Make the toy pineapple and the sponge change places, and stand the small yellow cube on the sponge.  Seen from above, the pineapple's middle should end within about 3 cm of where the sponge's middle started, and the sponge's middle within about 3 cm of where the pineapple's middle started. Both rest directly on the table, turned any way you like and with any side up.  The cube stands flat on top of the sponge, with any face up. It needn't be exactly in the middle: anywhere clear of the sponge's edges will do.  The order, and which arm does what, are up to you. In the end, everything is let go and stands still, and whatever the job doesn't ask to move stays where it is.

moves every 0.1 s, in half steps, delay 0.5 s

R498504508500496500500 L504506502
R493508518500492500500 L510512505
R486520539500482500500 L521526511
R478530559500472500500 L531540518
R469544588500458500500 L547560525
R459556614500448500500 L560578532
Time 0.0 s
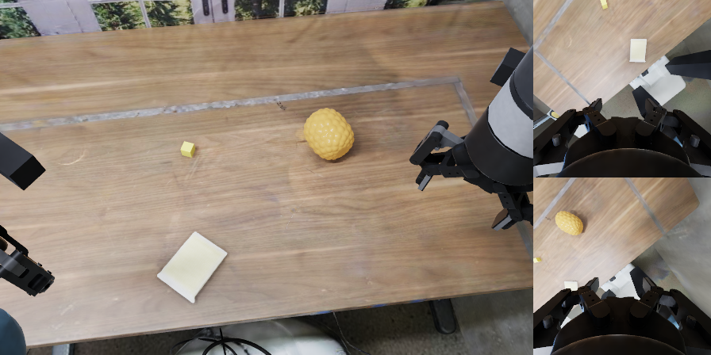C561 R555612301502600500583498444085 L427614284499600498583500444085

R450568637500438500500 L576598541500502500500
R443576655500430502500 L587612547
R438582665500424502500 L595624552
R436586670500422502500 L601630554
R436588674500420502500 L603634554500502500500
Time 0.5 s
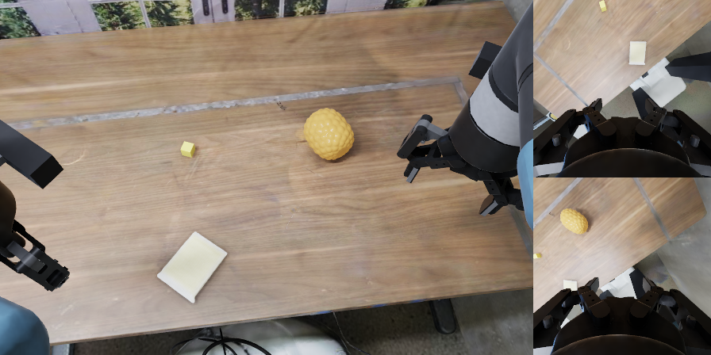C561 R553615306502600500587498450085 L430617286499600499583500445085

R436588674500420500500 L605636554
R436590674500420500500 L599634550
R436590674500420500500 L595632548500502498500
R440590661500424502500 L582622539
R445590647500430502500 L568614532
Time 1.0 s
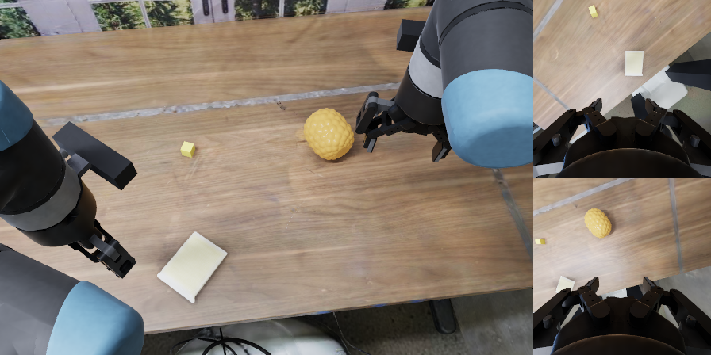C561 R545627330501600500599499487085 L443633294499600499583500444085

R453586619500440502500 L553600523
R462582596500448500500 L539590516
R472576568500458500500 L525578510
R479570547500464500500 L516568505
R486560527500472500500 L508558500
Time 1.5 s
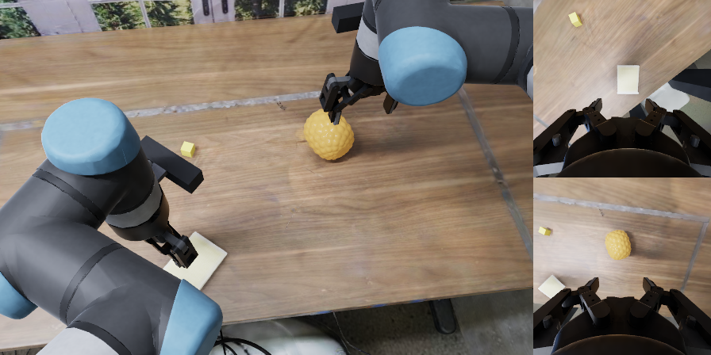C561 R536640356501600500596499527085 L458652302500600500582500443085

R491552515500476500500 L504550498
R496538508500484500500 L502538496
R496526502498490500500 L500526494
R498520498498494500500 L498518494
R496516494 L498512494
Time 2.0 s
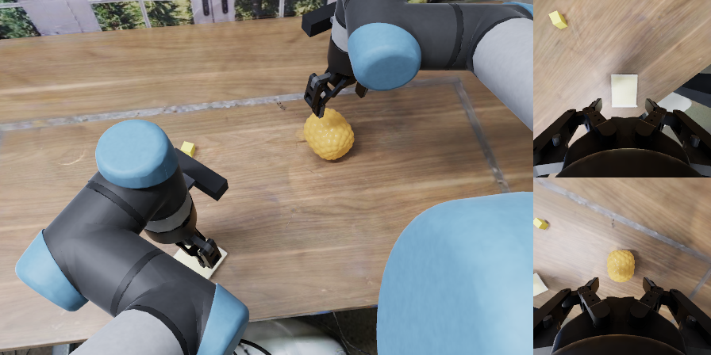C561 R531652369500600500586500551085 L464664306501600500582500443085

R496512494 L498510494
R496512494 L498508494
R498510494 L498506494
R498510494 L498506494
R498510492 L498506494
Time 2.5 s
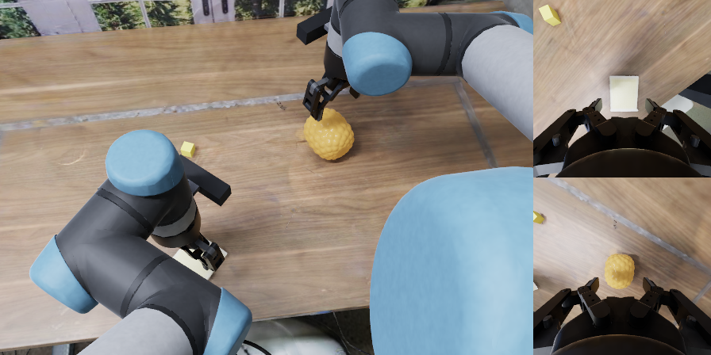C561 R531656372500600501582499558085 L465669306501600500582500443085

R498510492 L498506494
R498510492 L498506494
R498510492 L498506494
R498510492 L498504496
R498510492 L500504498
R498508494
R498506496
R498504498
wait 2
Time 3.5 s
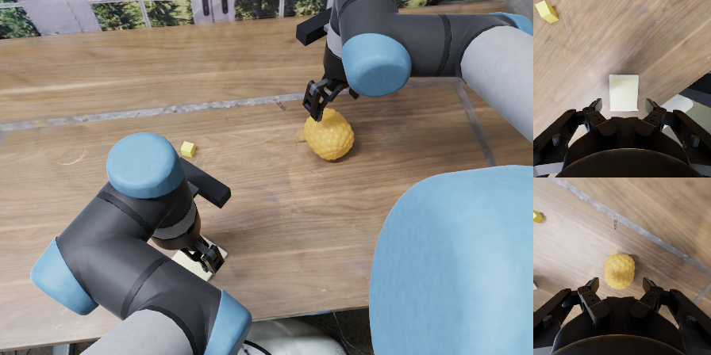C561 R530656372500600501581499558085 L464670305500600500582499443085

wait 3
R500508500500502500500 L500508500
R500518500500506500500 L500516500
R500538500500510500500 L500538500
R498558500500516500500 L500556498
R498566500500516500500 L498564498
R498568500500514500500 L498568498
R500562500500510500500 L498560496
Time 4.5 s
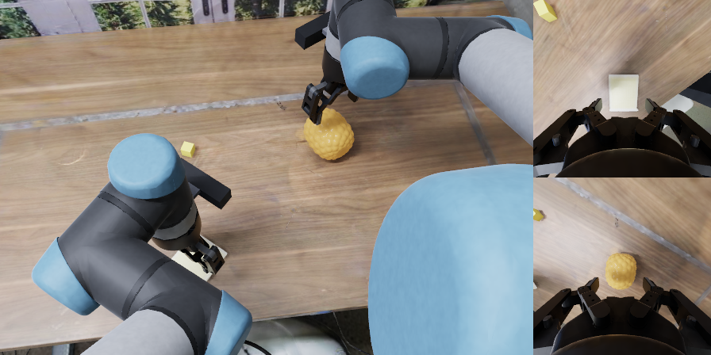C561 R530658371500600500581500558085 L464670305500600499582499443085

R500554500 L498554496
R500544500 L498544496
R500536500 L498536498
R500528500 L498530498
R500522500 L498524498
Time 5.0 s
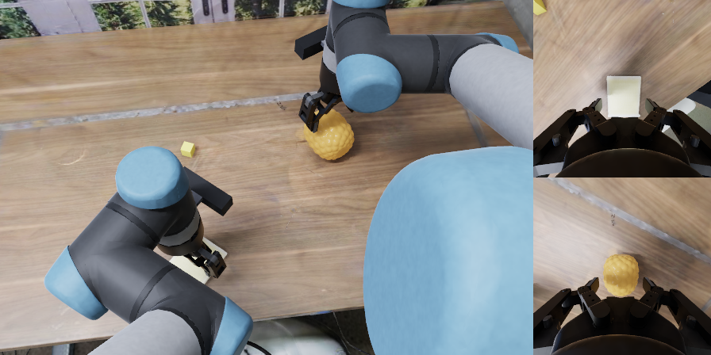C561 R530665371500600500585500553085 L465677305500600500582499443085

R500516500 L498518498
R500510500 L498512498
R500506500 L498506498
L498504498
hold
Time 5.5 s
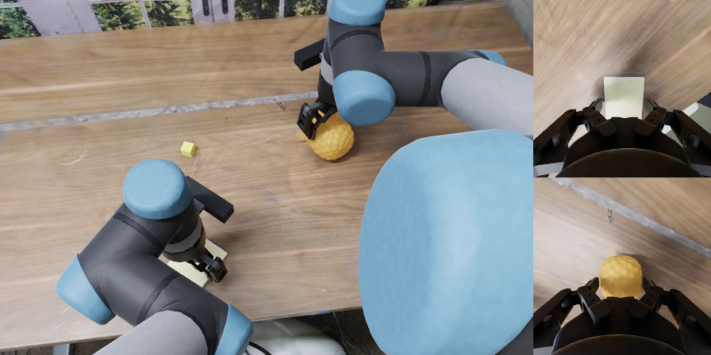C561 R530672371500600500586500551085 L465684305500600500582499443085

hold
hold
hold
hold
R500498500500500500460 L498502498500500500485
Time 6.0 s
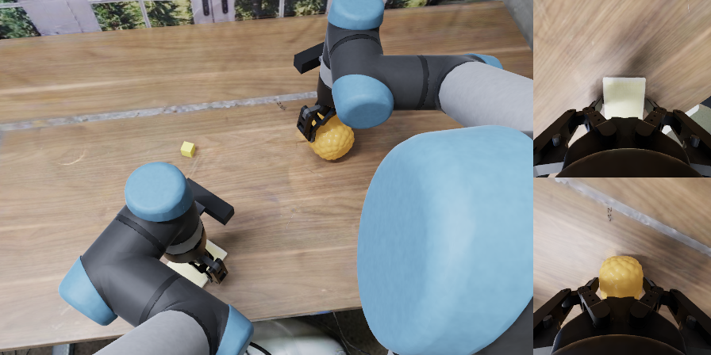C561 R530674371500600500586500551085 L465685305500600500582499443085

R500498500500500500460 L500500498502500500485
R500498500500500500460 L500500500502500500485
hold
R500494496500500500460
R500492496500500500460
R500492496500500500460
R500492496
R502492498
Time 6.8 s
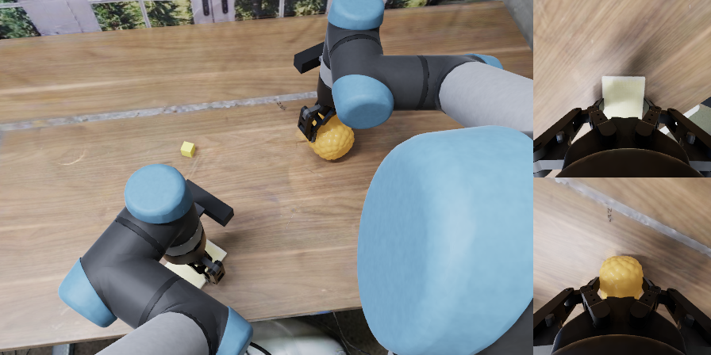C561 R530673371500600500586500551079 L464686305500600500582500443073

R502492498
R502492500
R502494500
R502494500
R502494500
R502486502 L500490500
R502476502 L500482500
R502456502 L500460500
R502434504 L500440500
R502422506 L500428500
R502412508 L500422500
R501428510 L500440500
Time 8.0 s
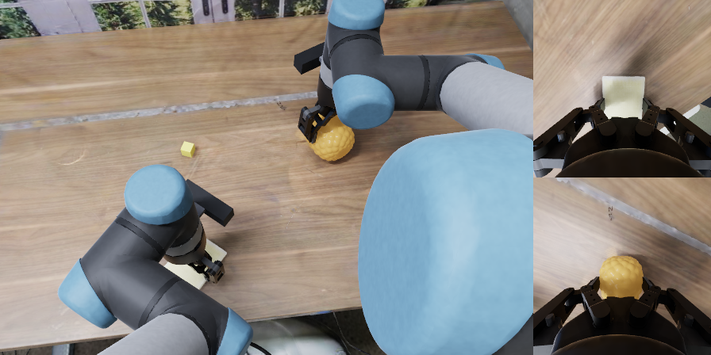C561 R530673370500600500586500551079 L464685305500600500582500443070

R501446512 L502458502
R501462512 L502476502
R501474514 L502488502
R501480514 L502494502
R501484514 L502496502
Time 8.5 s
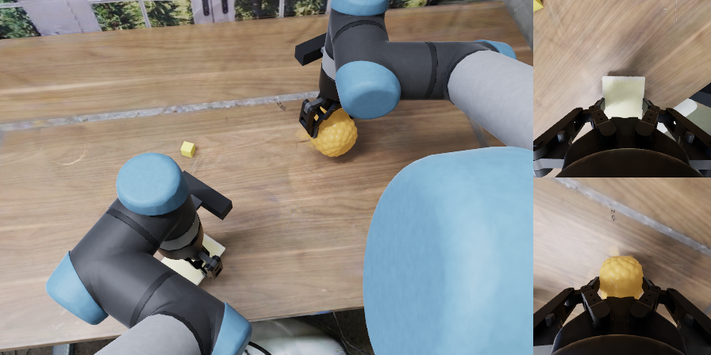C561 R530666369500600499586501551079 L464677305500600500582500443070

R501484514
R501484514
R501484514
R501486512
R501486512
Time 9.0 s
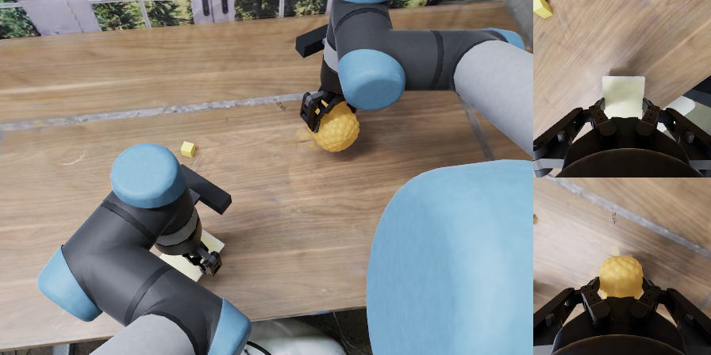C561 R530662368500600498586501551079 L464673305500600500582500443070

R501486512
R501488510
R501490510
R501490510
R502490508
R502490508
R502492508
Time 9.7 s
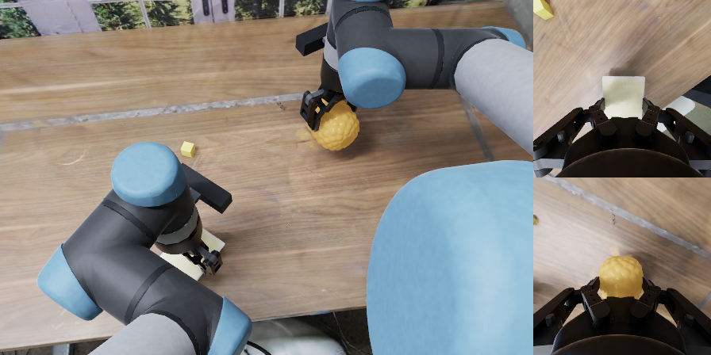C561 R530661369500600499586500551079 L465673305500600500582500443070

R502492508
R502492508
R502492508
R502492508
R502492508
R502494506
R500496504
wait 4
R492498492 L490498497
R485498483 L480496497
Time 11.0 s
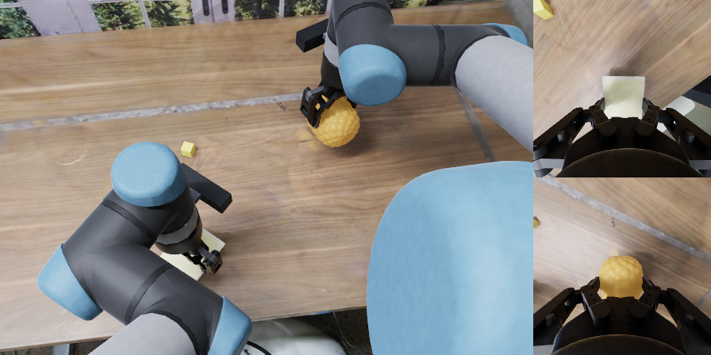C561 R530660370500600500586500551079 L465673305500600500582500443070

R462494462 L456488495
R441492440 L434480492
R413492409 L403470488
R391492383 L377462485
R370496362 L351454481
R357500347 L331448480
R349504339 L321444477
R346508333 L313442477
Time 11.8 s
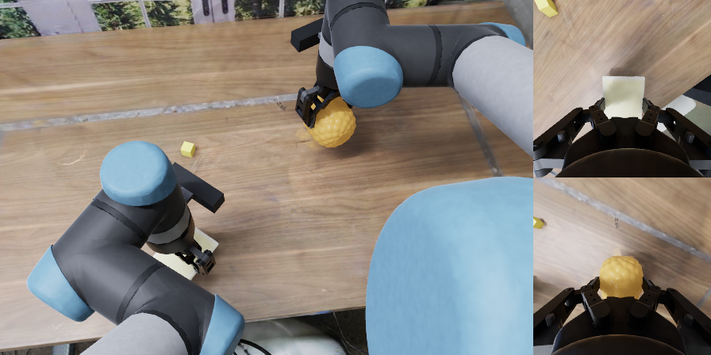C561 R526658368500600501586499551078 L461672305500600500582500443070

R346510331 L325444478
R346512329 L335446480
R346512329 L359452482
R346512329 L379458485
R354520335 L401466488
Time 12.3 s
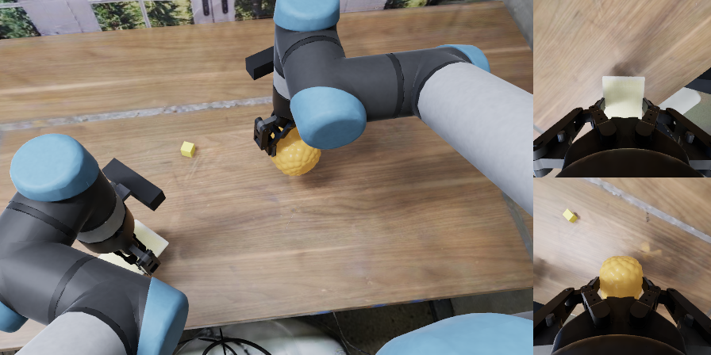C561 R507656350500600501586499551078 L439665303500600500582500443070

R359528341 L419470489
R386548367 L434476492
R408566390 L446478493
R439578420 L462484496
R463586444 L474488496
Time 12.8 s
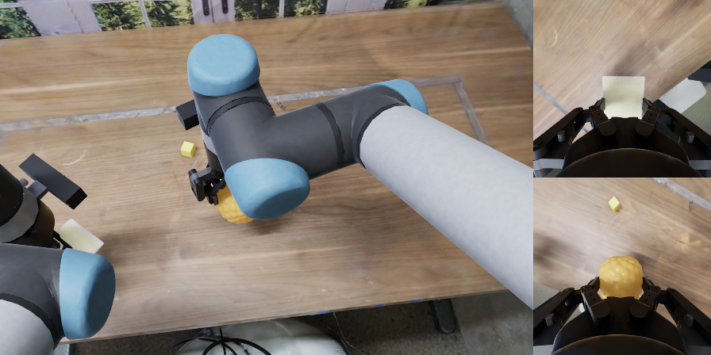C561 R483655326500600501586500551078 L416658300500600500582500443070

R482580463 L484492499
R494574474 L492494500
R501564480 L494494500
R503558482 L496496500
R505546484 L498496500
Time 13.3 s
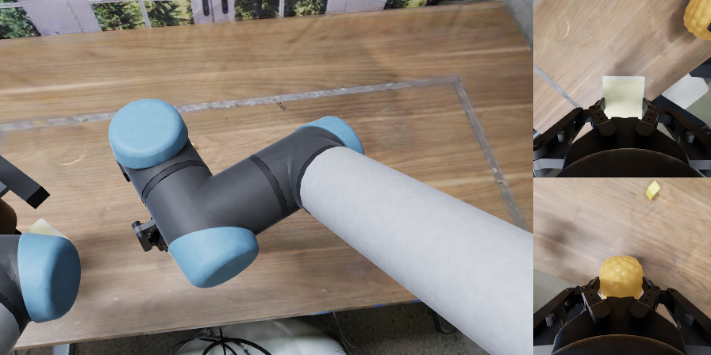C561 R466660309499600502586500551078 L406656299500600500582500443070

R505536484 L498496498
R507528484 L498496498
R507522484 L498496498
R507518486 L498496500
R505514488 L498496500
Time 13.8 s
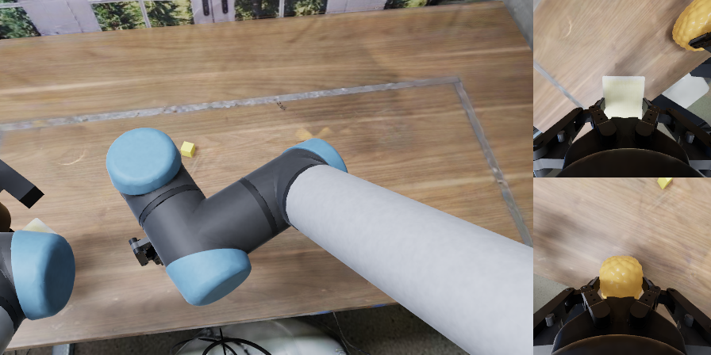C561 R464668307499600502586500551078 L405655299500600500582500443070

R505510490
R504508492
R502506494
R502504496
R502502496
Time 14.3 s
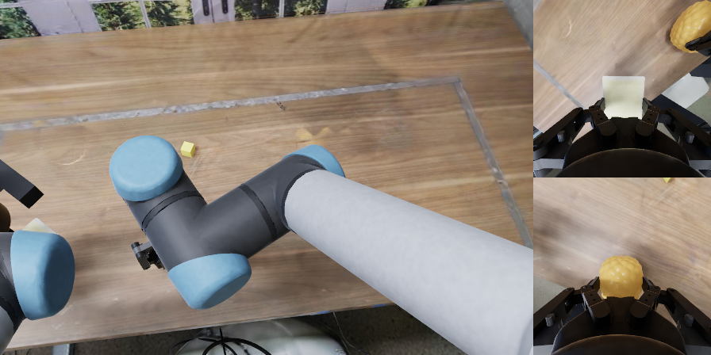C561 R464671307500600501586500551078 L405655299500600500582500443070

hold
hold
hold
hold
R500500498500500500514
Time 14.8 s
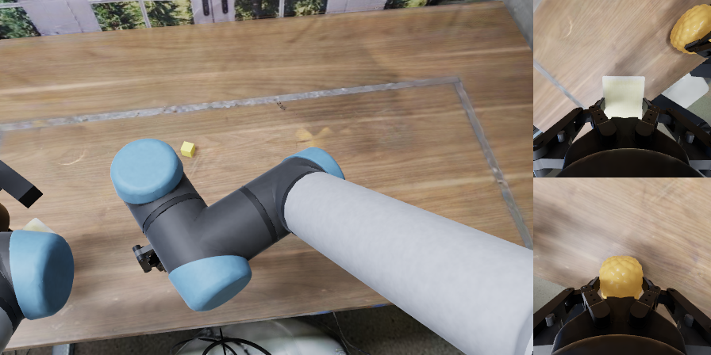C561 R464672306500600500586500551078 L405655299500600500582500443070

R500500498500500500507
R500500500500500500507
R500498500500500500507
R500498500500500500507
hold
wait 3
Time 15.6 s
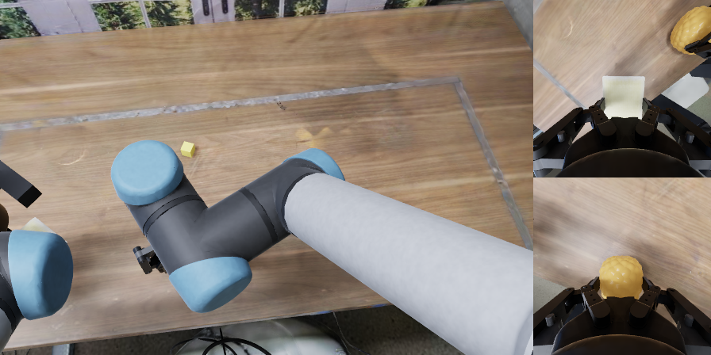C561 R465673305500600500586500551082 L405654299500600500582500443070

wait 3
R500486502
R500474502
R500442502
R500414504
R532386506
R564368508
R620390507
R664418508
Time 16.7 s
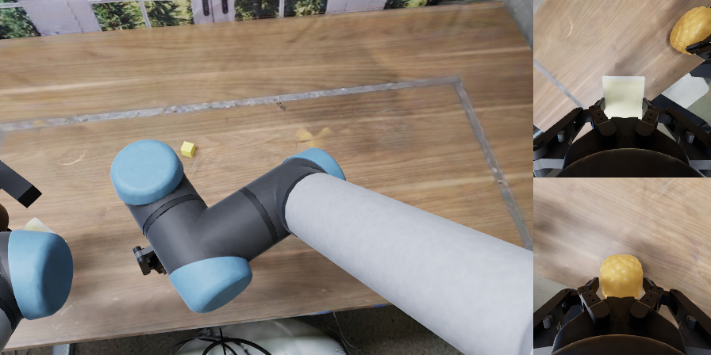C561 R465672305501600500586500551085 L405654299500600500582500443070

R700450506
R722476501
R732490500
R737498498
R739502496
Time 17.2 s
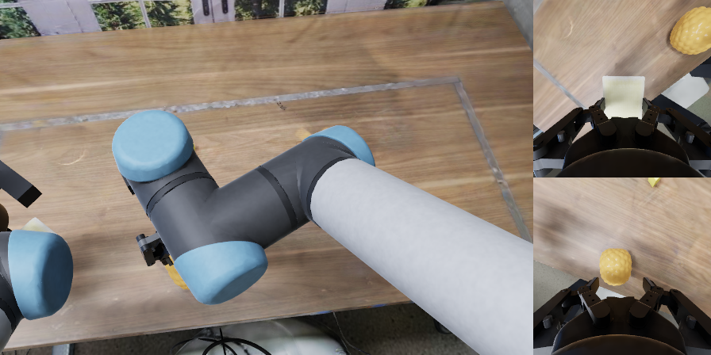C561 R470659304501600499586500551085 L405654299500600500582500443070

R741504494
R741504494 L510502505
R741504492 L521502511
R741504492 L546502527
R741504492 L570502540
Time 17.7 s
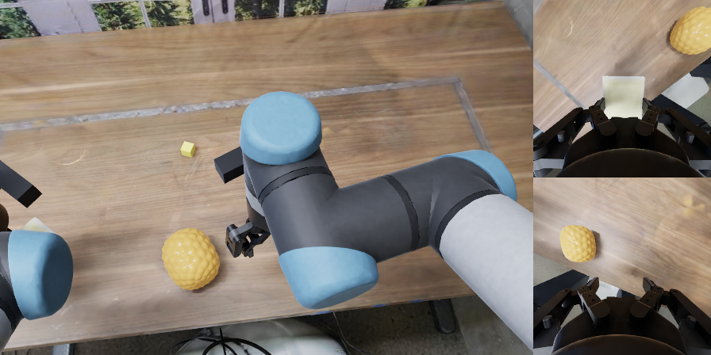C561 R504652305500600500586500551085 L405654299500600500582500443070

R737504492 L604502562
R733504492 L634502578
R711504492 L663502594
R689502493 L682502605
R657502493 L694504612
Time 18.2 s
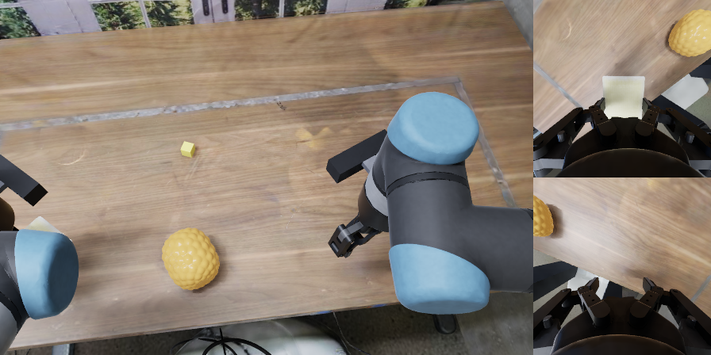C561 R537652305500600500586499551085 L407655299500600500582500443070

R630502496 L701504616
R606500498 L703504618
R588498503 L705504618
R564496504 L707504619
R544494507 L707504619
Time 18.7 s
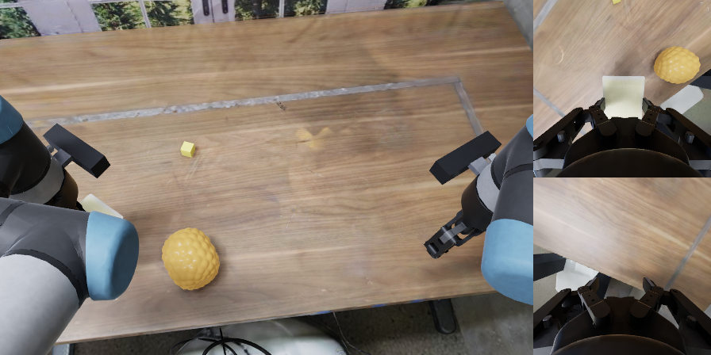C561 R573652305500600500586500551085 L427655312500600500582500443070

R528492508 L707504619
R518492507 L707506619
R514492509 L705506616
R512492509 L705506616
R512492509 L705506616
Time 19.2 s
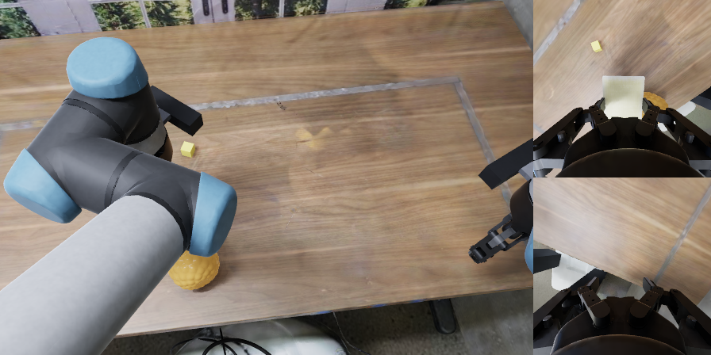C561 R587653303500600499586501551085 L458656329500600500582500443070

R510492509 L705506616
R510492509 L703518616
R510494507 L702532614
R508494506 L676564601
R508496504 L651592585
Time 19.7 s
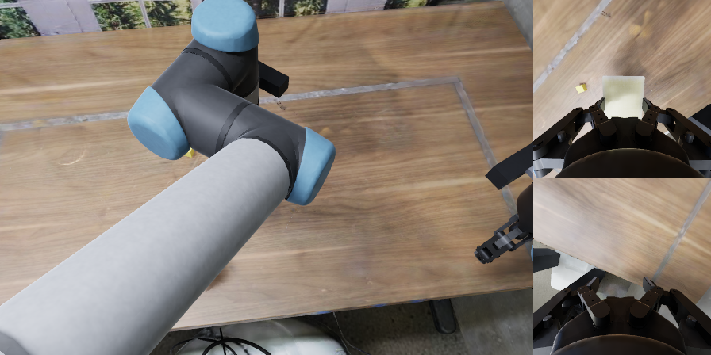C561 R589653303500600499586501551085 L488657347500600500582500443070

R506496504 L607608560
R506496504 L572616540
R506496504 L543606525
R506496504 L523594515
R506496504 L512576509
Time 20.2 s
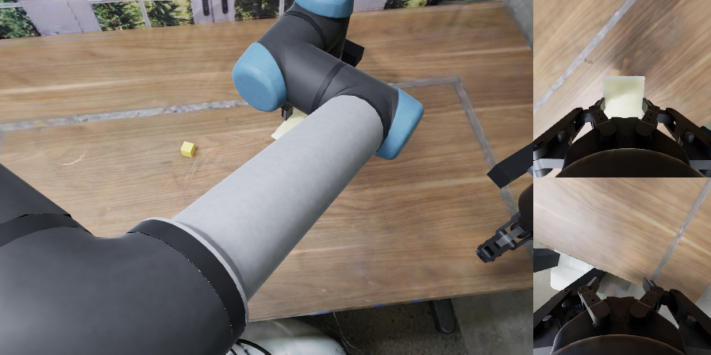C561 R589653304500600499586500551085 L518661364500600500582500443070

R504496504 L506562506
R504496504 L502550502
R502498504 L500542500
L498530500
L498520500
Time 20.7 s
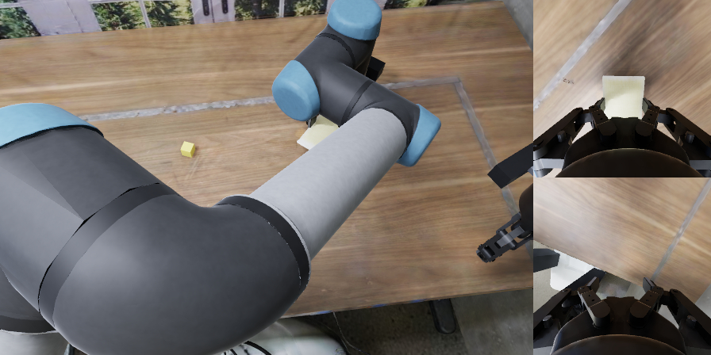C561 R590653304500600500586500551085 L529677370500600500582500443070

L498514500
L498508500
L498506500
hold
hold
